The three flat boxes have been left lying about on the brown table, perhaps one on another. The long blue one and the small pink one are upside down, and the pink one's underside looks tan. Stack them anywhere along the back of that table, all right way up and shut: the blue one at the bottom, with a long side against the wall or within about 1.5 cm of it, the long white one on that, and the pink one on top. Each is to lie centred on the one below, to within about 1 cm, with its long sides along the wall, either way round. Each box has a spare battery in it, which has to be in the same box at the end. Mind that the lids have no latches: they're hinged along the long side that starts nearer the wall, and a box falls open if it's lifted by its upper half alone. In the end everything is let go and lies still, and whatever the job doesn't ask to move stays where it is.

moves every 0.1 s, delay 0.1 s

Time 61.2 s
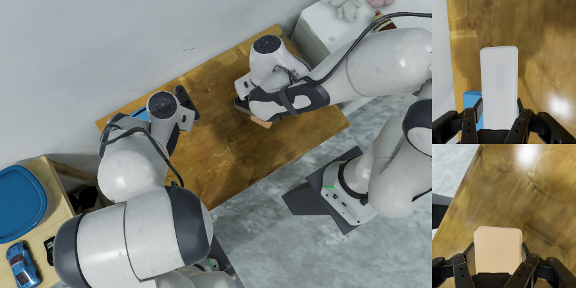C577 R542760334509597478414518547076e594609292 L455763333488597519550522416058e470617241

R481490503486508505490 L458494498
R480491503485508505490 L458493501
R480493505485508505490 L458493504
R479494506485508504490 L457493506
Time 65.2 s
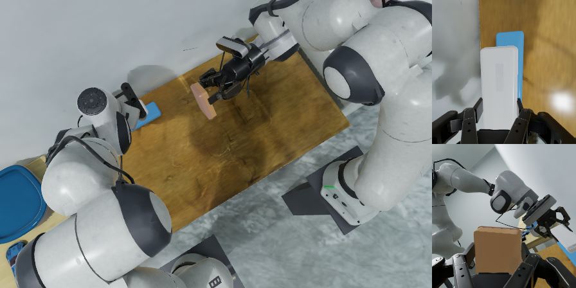C577 R487717334424491436442554561076e575627320 L418759333490598518549520415058e456619240

R499508502
R499504501
hold
R499498500
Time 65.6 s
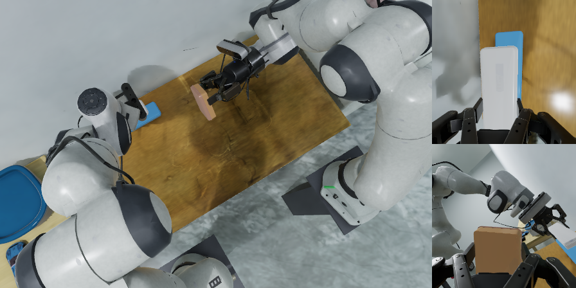C577 R487719335422489438444557560076e575629322 L418759333490598518549520415058e456619240

R499497500
R499497500
R499497501
R500498500
R500498500
hold
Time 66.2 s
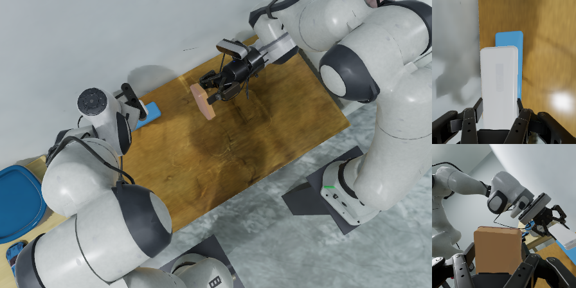C577 R487719335422489438444557560076e575629322 L418759333490598518549520415058e456619240

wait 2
L510506506
L520512511
L523518512
L521522512
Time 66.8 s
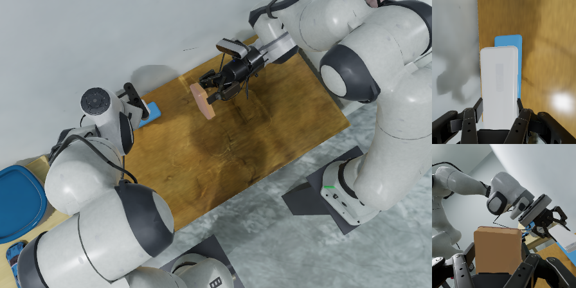C577 R487718335422489438443556560076e575629322 L421760334490598518549521415058e457619241

R501501499 L511524509
R501501499 L502524506
R501501499 L496519504
R501501499 L494514504
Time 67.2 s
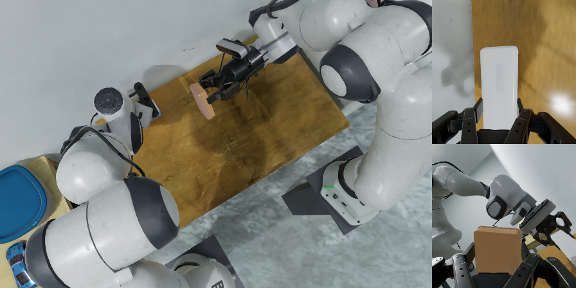C577 R487718335422489438443556560076e575629322 L427764335491598518550520416058e458620244

R501501499 L494509505
R501501499 L495507506
R501501498 L496505506
R501501499 L497504506
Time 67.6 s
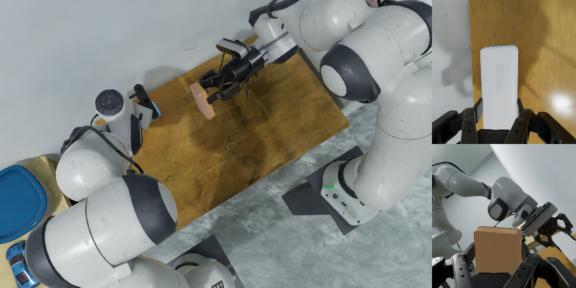C577 R487718335422489438443556560076e575629322 L426766335490598518550520416058e457621245

R501501499 L498503504
R501501498 L498502502
R501501498 L499501500500501500531
R501501499 L500499499500501500531
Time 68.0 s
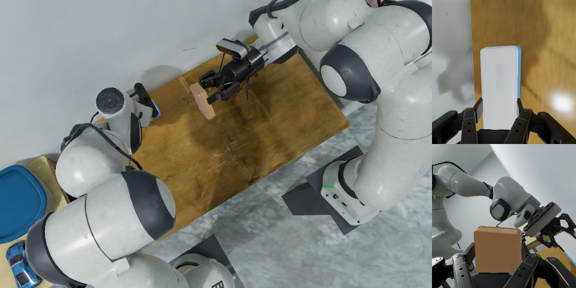C577 R487718335423489438443556560076e575629322 L425768337490598518549521415058e457623246

L500499498500501500531
L500498498500500500524
L500499498500500500512
L501499498
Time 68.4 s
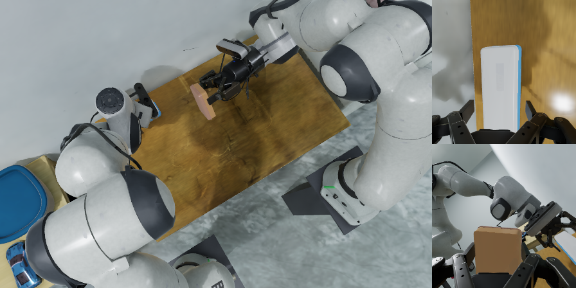C577 R487719335423489438443556560076e575629322 L425768337489598518549521415087e457623246

L501499498
L501499498
L501499498
L502499498
L502499499
L502499499
L504481495
L506462492
L515449488501498494500
L523442483501497488500
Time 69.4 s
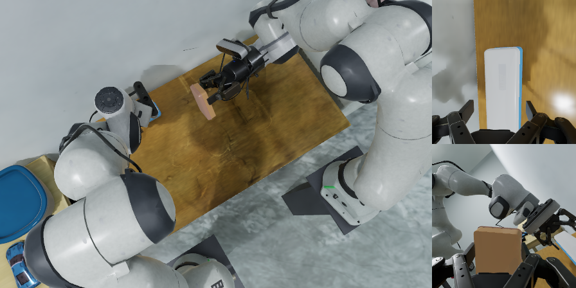C577 R487719335423489438444556560076e575629322 L426763337490598519549522416088e457621244

L530452482503495481500
L533465482504495477500
L535478484505494475500
L536485488505494474500
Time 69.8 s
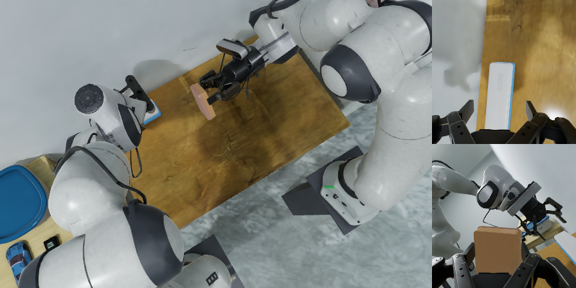C577 R487719335423489438444556560076e575629322 L433749334506597522557515420088e461614232

L537486492506494474500
L537484495506494473500
L538481497507493473500
L538479498507493473500
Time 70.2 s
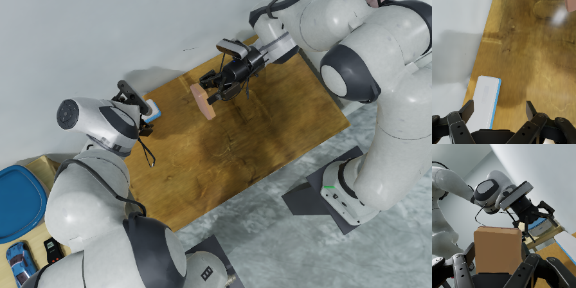C577 R487719335423489438444556560076e575629322 L442746331529592528566502425088e462612228

L538477499508493473500
L539476499509493473500
L538476500509493473500
L538475500509492474500
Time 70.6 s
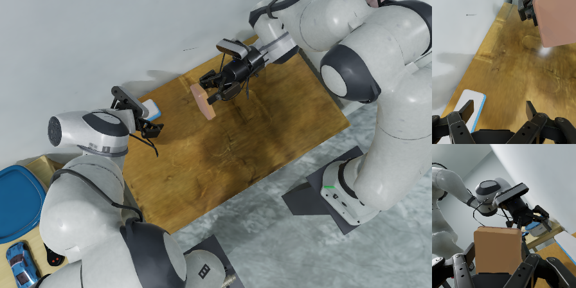C577 R487719335423489438444556560076e575629322 L452742329550579535570486430088e462611226

L537475501510492474500
L536474502510492474500
L535474502510492474500
L534473502511491473500
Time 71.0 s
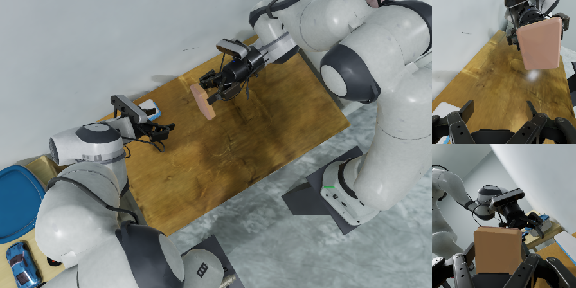C577 R487719335423489438444556560076e575629322 L463737327566562543570470434088e462611225

L533473503511490473500
L530474503511490475500
L521480505509492482500
L517482507509493484500
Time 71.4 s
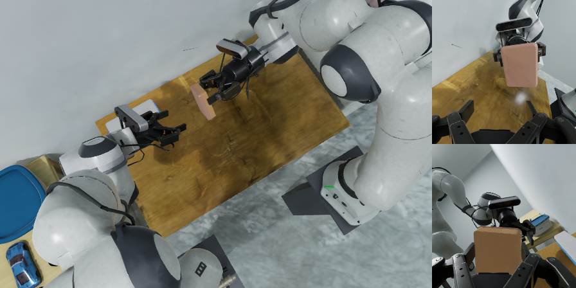C577 R487719335423489438444556560076e575629322 L473731324576541551565456438088e461611224

L514482509508493484500
L513482509509493484500
L510485509508493486500
L505488510507494490500
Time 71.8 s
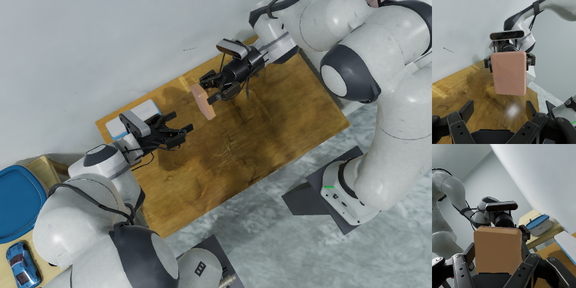C577 R487719335423489438444556560076e575629322 L478728323579530554561449439088e460611224

L503489511507494492500
L503488512507494492500
L504487511508494491500
L505488510508494491500
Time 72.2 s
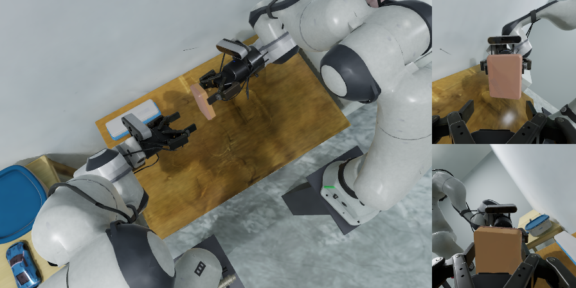C577 R487719335423489438444556560076e575629322 L481727323579522557558445440088e459611225

L504489510507494491500
L501490511507494493500
L498491512506494495500
L496492512506495496500
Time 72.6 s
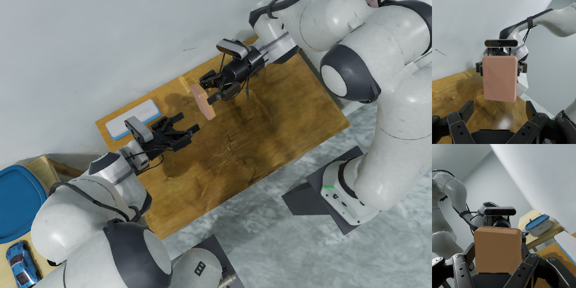C577 R487719335423489438444556560076e575629322 L484726322580517558556443440088e458612225

L496492512506495497500
L496492512506495497500
L496492512506495498500
L497494509505497498500
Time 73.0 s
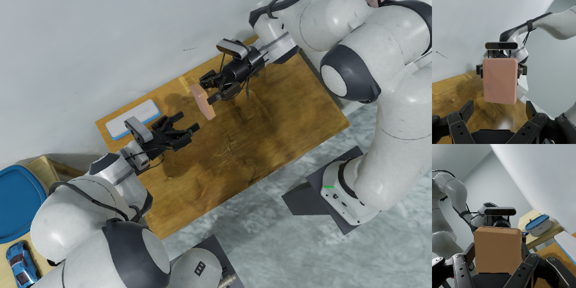C577 R487719335423489438444556560076e575629322 L484725323579515560556442440088e457612225

L498497506503498499500
L498498504
L498499503
L498499502
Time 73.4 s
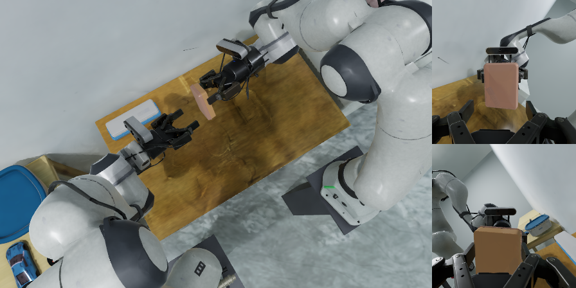C577 R487719335423489438444556560076e575629322 L483724325577511562557444440088e456613226

L499499502
hold
hold
hold
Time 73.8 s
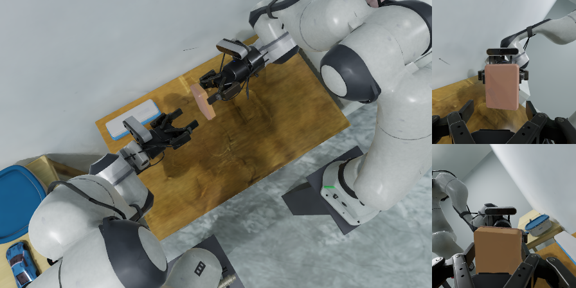C577 R487719335423489438444556560076e575629322 L483724325577511563557444440088e456613226

hold
hold
hold
hold
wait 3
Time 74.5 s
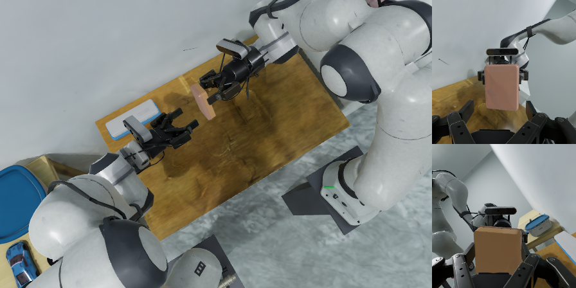C577 R487719335423489438444556560076e575629322 L483724326577511563557444439088e456613226

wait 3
L509502507
L516503512
L519504515499499500500
L520505516
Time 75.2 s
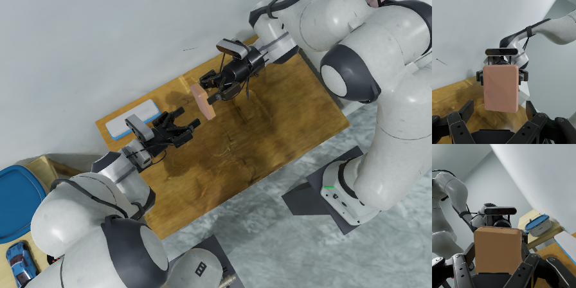C577 R487719335423489438444556560076e575629322 L485724327577510562556444439088e456613227

L518505515
L515505513
L512504511499499501500
L509504510
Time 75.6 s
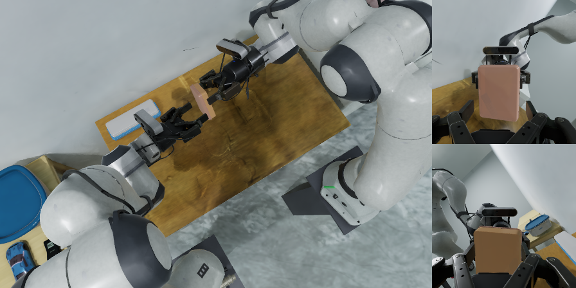C577 R487719335423489438444556560076e575629322 L490724331577511562556443440088e457613229

L507503508
L507503508
L507503508
L508503509
